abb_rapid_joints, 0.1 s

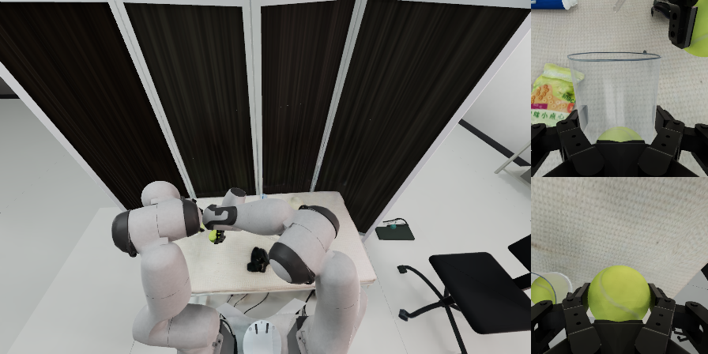R joints 46 18 -1 -121 43 144 38, 398 225 151, -13 42 -90, -95 -31 0, 60. L joints -6 21 26 -124 -48 114 101, 496 310 110, -3 -60 -80, -100 5 0, 71. Camera -122 -7 1097, 71 -3 -71, -3 -100 1
T_ROB_R: MoveAbsJ [46.4,18.4,-1.3,-120.6,42.8,143.9,38.0], vmax, fine, tool0;
T_ROB_R: g_MoveTo 60.3;
T_ROB_L: MoveAbsJ [-5.5,21.1,26.4,-123.7,-48.3,114.5,100.8], vmax, fine, tool0;
T_ROB_L: g_MoveTo 71.1;

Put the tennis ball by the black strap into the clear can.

T_ROB_R: MoveAbsJ [47.8,16.4,-3.9,-119.1,37.4,142.8,47.9], vmax, fine, tool0;
T_ROB_R: g_MoveTo 20.3;
T_ROB_L: g_MoveTo 31.1;
